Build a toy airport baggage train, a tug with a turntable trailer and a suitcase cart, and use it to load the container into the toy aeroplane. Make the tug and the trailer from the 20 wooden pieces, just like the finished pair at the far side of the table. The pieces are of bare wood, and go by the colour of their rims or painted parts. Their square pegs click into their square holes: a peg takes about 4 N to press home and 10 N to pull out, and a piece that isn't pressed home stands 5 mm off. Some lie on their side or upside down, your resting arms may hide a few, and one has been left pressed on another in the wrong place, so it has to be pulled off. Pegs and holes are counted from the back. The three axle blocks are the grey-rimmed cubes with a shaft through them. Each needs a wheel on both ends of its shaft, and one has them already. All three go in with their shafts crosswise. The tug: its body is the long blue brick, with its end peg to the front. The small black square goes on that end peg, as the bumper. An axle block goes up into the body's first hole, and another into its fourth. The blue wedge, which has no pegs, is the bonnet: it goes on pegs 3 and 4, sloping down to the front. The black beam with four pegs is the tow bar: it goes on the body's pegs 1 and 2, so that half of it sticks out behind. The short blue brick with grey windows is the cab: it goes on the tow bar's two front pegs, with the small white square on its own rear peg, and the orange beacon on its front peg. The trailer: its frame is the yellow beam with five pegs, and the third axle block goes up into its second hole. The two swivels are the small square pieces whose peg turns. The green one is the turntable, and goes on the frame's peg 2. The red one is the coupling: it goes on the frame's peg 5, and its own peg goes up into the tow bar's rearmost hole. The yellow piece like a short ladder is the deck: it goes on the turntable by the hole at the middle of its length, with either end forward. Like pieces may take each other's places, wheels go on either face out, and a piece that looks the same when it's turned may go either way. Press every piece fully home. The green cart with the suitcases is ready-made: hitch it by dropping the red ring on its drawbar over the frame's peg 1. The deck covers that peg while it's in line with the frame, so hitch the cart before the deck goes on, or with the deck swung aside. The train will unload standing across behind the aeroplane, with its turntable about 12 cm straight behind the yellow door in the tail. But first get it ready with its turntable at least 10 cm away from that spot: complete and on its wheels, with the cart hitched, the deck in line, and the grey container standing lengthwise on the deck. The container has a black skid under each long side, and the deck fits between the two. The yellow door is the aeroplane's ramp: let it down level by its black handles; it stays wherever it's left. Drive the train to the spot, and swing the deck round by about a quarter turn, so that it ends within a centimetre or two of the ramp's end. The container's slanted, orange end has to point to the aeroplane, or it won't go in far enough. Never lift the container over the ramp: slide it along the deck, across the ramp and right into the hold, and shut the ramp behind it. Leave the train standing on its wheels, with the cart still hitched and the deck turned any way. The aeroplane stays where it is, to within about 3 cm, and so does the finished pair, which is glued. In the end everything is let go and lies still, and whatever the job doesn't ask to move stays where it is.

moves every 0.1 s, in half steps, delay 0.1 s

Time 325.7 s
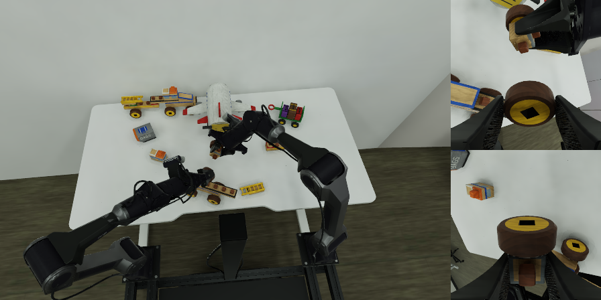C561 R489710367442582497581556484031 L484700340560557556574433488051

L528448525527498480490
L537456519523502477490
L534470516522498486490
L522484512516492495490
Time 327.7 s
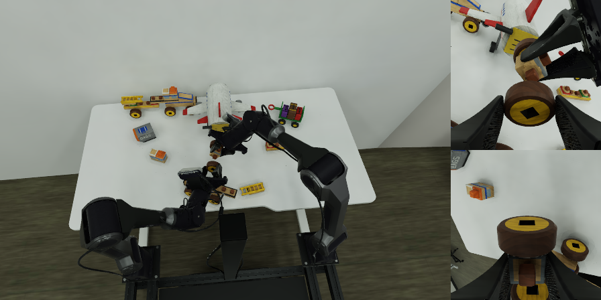C561 R489710367442582497581556484031 L488709350527534590589455491051

L501482516505496497490
L504480514505496497490
L503480512504498495490
L503480512504498495490
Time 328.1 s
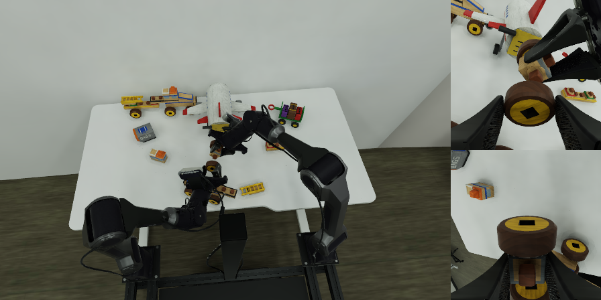C561 R489710367442582497581556484031 L487710351525534591590456492051

L505480511504498495490
L506482508
L504486507
L501492504
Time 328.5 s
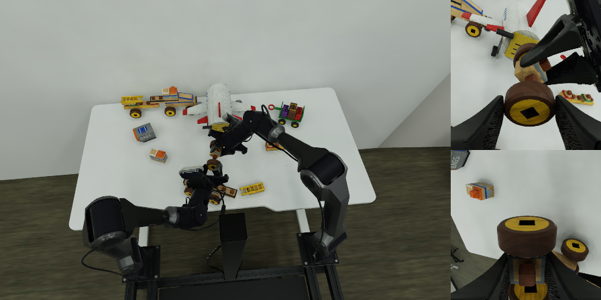C561 R489710367442582497581556484031 L488708352525533591589455492051

L499496503
hold
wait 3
L501496504
L502494511
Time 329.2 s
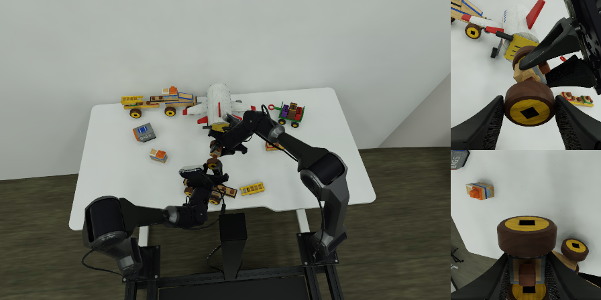C561 R489710367442582497581556484031 L488707353524532591589455492051

L503496512501500497490
L506498508
L506504506
L505506504
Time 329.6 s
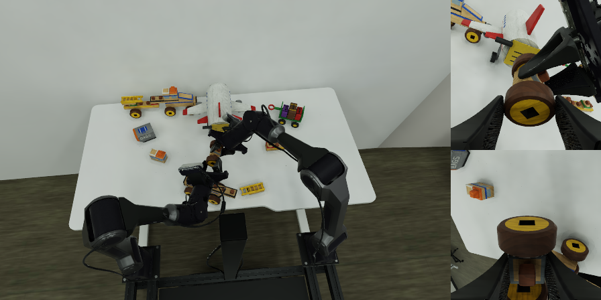C561 R489710367442582497581556484031 L488706355524530592589455492051

L506508501
L506510498
L508512497
L506512498
L506512498
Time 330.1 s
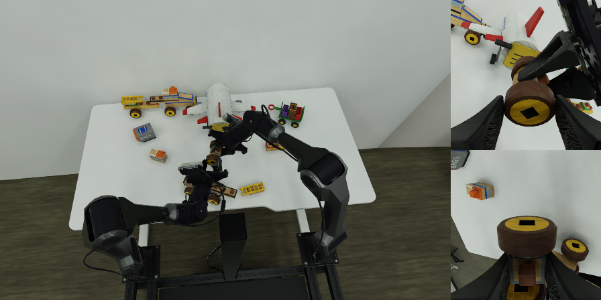C561 R489710367442582497581556484031 L488705355524530592589454492051

L505510497
L503508498
L502504499
hold
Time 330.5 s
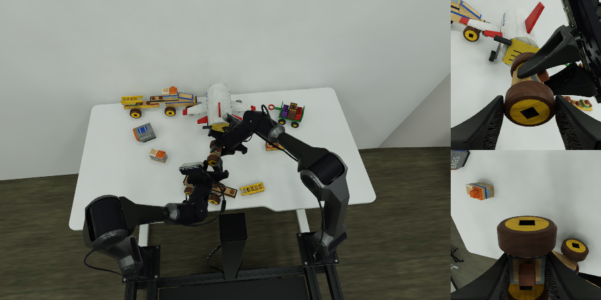C561 R489710367442582497581556484031 L488707355525531592588454492051

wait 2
L499502498
L501502497
L499502503
L497502507
L498500508
L501500509
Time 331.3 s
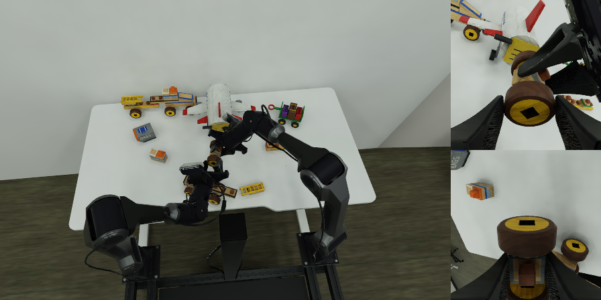C561 R489710367443582497581556484031 L488707355525532592589454492051

L504500507
L502500506
hold
hold
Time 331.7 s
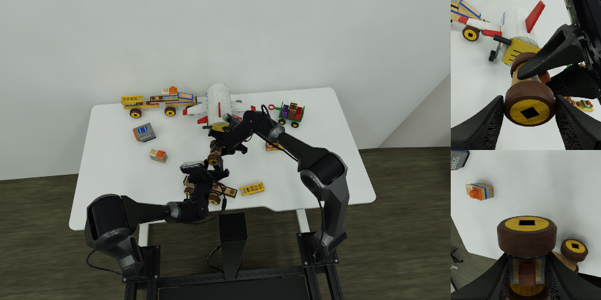C561 R489710367443582498581556485031 L489707356525532592588454492051

R496500491498498501490 L499498506
R495500484496496501490 L497496509
R495500484 L497498509
R494500480 L497496509502498499490
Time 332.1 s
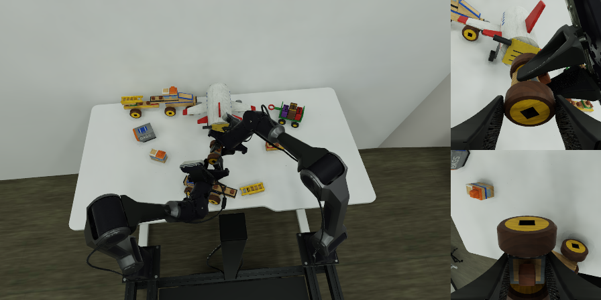C561 R489710367443582498581556485031 L489707357525532591588454492051

R492500477494496502490 L494494513
R492500474494494502490 L494494513
R490500466491494501490 L494492516503496501490
R489502462490492499490 L493492519504494499490
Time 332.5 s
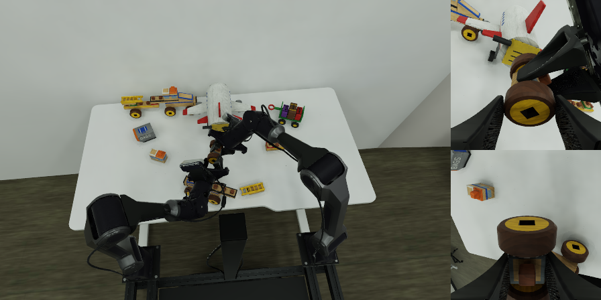C561 R489710368442582498581557485031 L488707358525532591588454492051

R488502460488492501490 L493490519504494499490
R488502460488492501490 L493490514504494499490
R488502460490492499490 L492490513504496499490
R488502460490492499490 L492490513504496499490
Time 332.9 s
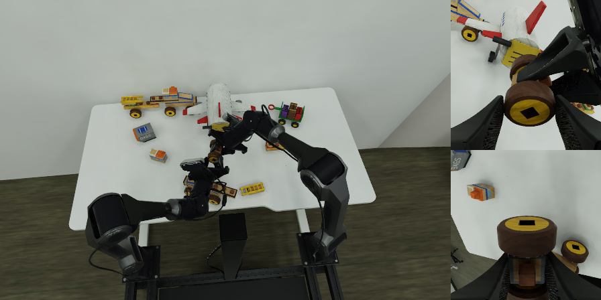C561 R489710368442582498581557485031 L489707359525532591588454492051

R487502458488492501490 L492492513504496499490
R487502458488492501490 L492490513504496499490
R487502458490492499490 L491490511504496499490
R489502457488492501490 L491492511503494498490
R489502457488492501490 L491492511503494498490
R485502452488490501490 L489490512506496498490
R485502448487490499490 L487488513508498497490
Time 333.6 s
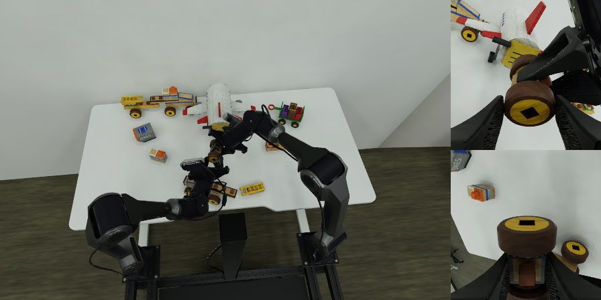C561 R489710368442582498581557485031 L489707359525532591588454492051

R484502443486488500490 L487488516511498498490
R482502437486486500490 L487488516511498498490
R484504436484486498490 L486488514511498498490
R484504436484486498490 L487488513509498499490
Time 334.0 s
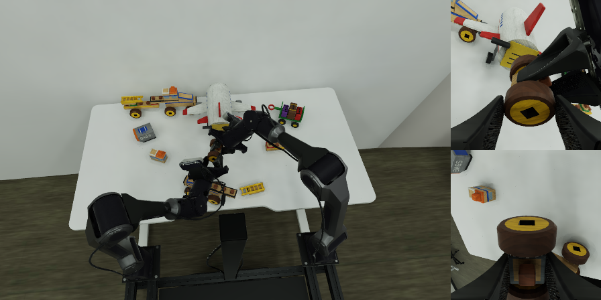C561 R489710369442581499581557485031 L488707359527530592587452490051

R483504434484486498490 L487488513508496502490
R483504434484484498490 L486488512508496502490
R483504434484484498490 L486488512507494503490
R483504434484486498490 L486488512507494503490
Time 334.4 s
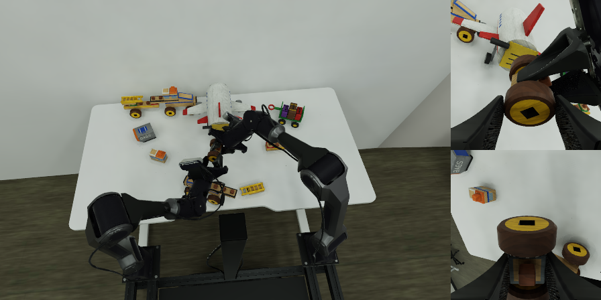C561 R489710369442581500581557485031 L488707359528529592587451489051

R485504433484486498490 L489488512507494503490
R483504434483486499490 L486488512508494502490
R495502463492492498490 L494494499504500502490
R506498491498500497490 L503500486502504503490
R504498492 L503500486
R502498489496500498514 L499500491
R501496490498500501513 L496498493
